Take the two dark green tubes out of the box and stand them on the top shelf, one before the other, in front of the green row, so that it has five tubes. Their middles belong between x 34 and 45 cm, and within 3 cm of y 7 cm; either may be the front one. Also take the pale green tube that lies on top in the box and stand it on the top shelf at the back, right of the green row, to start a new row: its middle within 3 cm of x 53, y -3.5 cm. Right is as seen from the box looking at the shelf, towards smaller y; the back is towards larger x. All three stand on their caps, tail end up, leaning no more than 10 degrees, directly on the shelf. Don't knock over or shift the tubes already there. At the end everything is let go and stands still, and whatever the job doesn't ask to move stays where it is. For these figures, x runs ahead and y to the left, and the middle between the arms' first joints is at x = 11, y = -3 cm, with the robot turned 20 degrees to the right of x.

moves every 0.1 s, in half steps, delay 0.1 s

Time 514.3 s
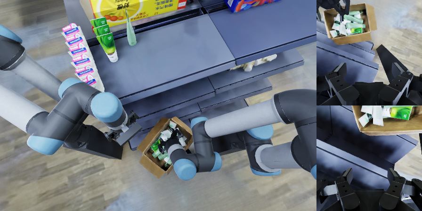C569 R510740296484577562425532442066 L464686291499600501426500433085

R495726485505540474500
R495726485505540474500
R495724485505540474500
R496704488504536476500
R498684489503532480500
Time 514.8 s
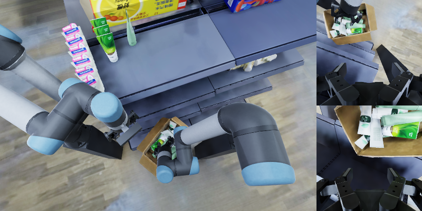C569 R509773294508576565420543459066 L464686291499600501426500433085

R499644491502524484500
R500610494502518488500
R499572496501512492500
R501544498501508496500
R500524500
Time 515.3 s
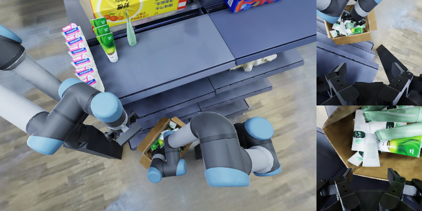C569 R509790293519574564419549468066 L464686291499600501426500433085

R500514500
R502508501
R502504501
hold
hold
